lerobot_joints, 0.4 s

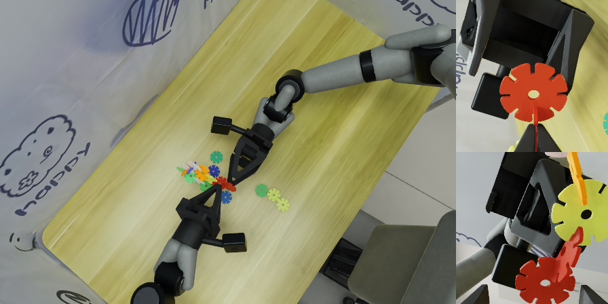R joints -29 45 -57 -89 102 43 -62, 360 9 163, 1 95 30, 3 30 -95, 47. L joints -33 57 -51 -99 -32 -53 -7, 379 49 161, 4 -94 -33, -36 29 -88, 1. Camera 330 91 875, 10 -17 -98, -86 -52 0
{"right_j1.pos": -29.4, "right_j2.pos": 45.4, "right_j3.pos": -57.3, "right_j4.pos": -88.8, "right_j5.pos": 102.4, "right_j6.pos": 43.5, "right_j7.pos": -62.2, "right_grip.pos": 52, "left_j1.pos": -32.7, "left_j2.pos": 57.2, "left_j3.pos": -51.0, "left_j4.pos": -99.1, "left_j5.pos": -32.1, "left_j6.pos": -53.4, "left_j7.pos": -7.3, "left_grip.pos": 1}

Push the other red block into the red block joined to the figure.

{"right_j1.pos": -29.9, "right_j2.pos": 47.5, "right_j3.pos": -57.3, "right_j4.pos": -90.5, "right_j5.pos": 91.5, "right_j6.pos": 39.9, "right_j7.pos": -67.8, "right_grip.pos": 54, "left_j1.pos": -37.4, "left_j2.pos": 57.5, "left_j3.pos": -53.2, "left_j4.pos": -98.5, "left_j5.pos": -30.4, "left_j6.pos": -50.7, "left_j7.pos": -16.6, "left_grip.pos": 0}
